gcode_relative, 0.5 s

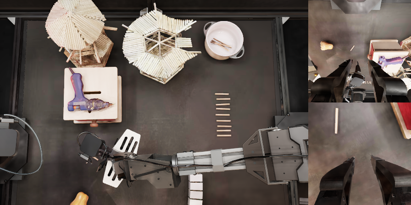R -16 100 41, 15 29 -95, 91 -41 2, 26. L 12 316 246, 1 -26 -97, 100 2 1, 32. Camera -2 -3 871, 16 -1 -99, -1 -100 1

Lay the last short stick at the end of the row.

T1 G91 G1 X-6.6 Y39.4 Z-8.4 A5.4 B-2.7 C-6.4 S26.1
T2 G91 G1 X0.0 Y0.0 Z0.0 A0.0 B0.0 C0.0 S32.3
